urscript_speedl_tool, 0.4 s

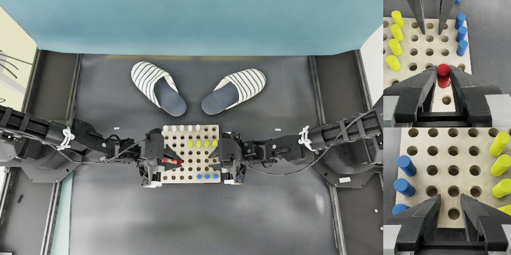R 57 754 126, -71 70 -1, -1 0 100, 21. L -51 695 111, 79 61 -5, 0 -7 -100, 11. Camera 783, -1 95 30, 100 1 0

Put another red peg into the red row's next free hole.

speedl(in_tool([0.000, 0.000, 0.000, 0.00, 0.00, 0.00]), a=5) # right
rq_move(170) # right
speedl(in_tool([-0.033, -0.010, 0.031, 0.03, -0.09, 0.02]), a=5) # left
rq_move(255) # left
